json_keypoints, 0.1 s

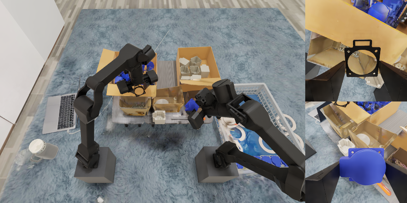R 169 -154 215, 47 54 -70, 75 -66 0, 59. L 301 84 166, 5 -1 -100, 40 -91 3, 50. Camera -197 15 822, 55 0 -84, 0 -100 0
{"right": {"points": [112.7, -218.7, 298.6, 139.8, -128.2, 214.8, 198.9, -180.5, 214.5]}, "left": {"points": [294.3, 85.5, 286.1, 314.8, 52.3, 167.4, 286.8, 116.0, 165.2]}}

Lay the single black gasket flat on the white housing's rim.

{"right": {"points": [112.8, -218.7, 298.7, 143.8, -131.8, 214.8, 194.9, -177.0, 214.5]}, "left": {"points": [285.6, 78.2, 287.9, 307.4, 46.6, 169.6, 276.2, 104.6, 166.7]}}
